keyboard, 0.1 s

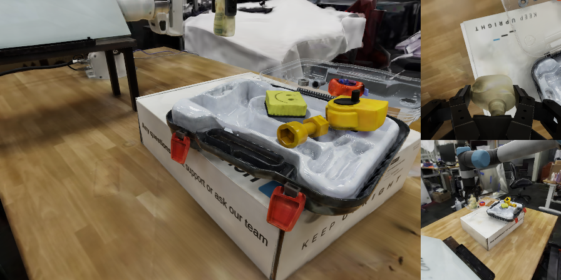R 26 50 612, 0 100 -1, 38 -1 -92, 57. Camera 331, 0 51 86, 100 1 0

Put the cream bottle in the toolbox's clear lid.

> x40
